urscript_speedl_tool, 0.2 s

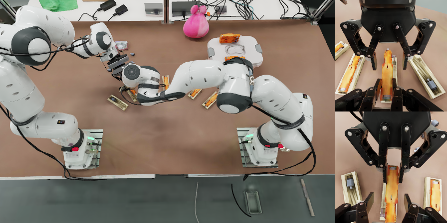R -230 964 556, -23 92 31, 82 1 57, 61. L -255 960 598, 35 79 -51, -83 1 -56, 24. Camera 1052, 0 93 38, 100 0 0

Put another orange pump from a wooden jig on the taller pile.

speedl(in_tool([-0.003, -0.002, 0.003, 0.00, 0.00, 0.00]), a=5) # right
rq_move(73) # right
speedl(in_tool([-0.001, -0.001, 0.002, 0.00, 0.00, 0.00]), a=5) # left
rq_move(255) # left
